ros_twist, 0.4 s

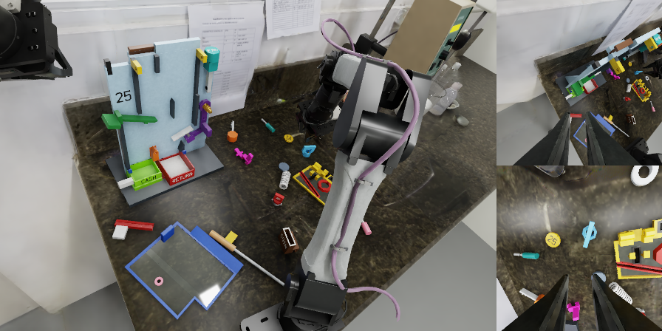R 392 -485 97, 18 -11 -98, -98 -5 -18, 26. L 384 57 341, 46 -43 -78, -32 -90 30, 17. Camera -34 6 597, 54 -41 -74, -41 -89 20

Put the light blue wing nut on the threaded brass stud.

right_twist: {linear: {x: 0.020, y: -0.051, z: -0.020}, angular: {x: 0.14, y: 0.16, z: -0.25}}
right_gripper: {position: 0.027}
left_twist: {linear: {x: 0.000, y: 0.000, z: 0.000}, angular: {x: 0.00, y: 0.00, z: 0.00}}
left_gripper: {position: 0.016}
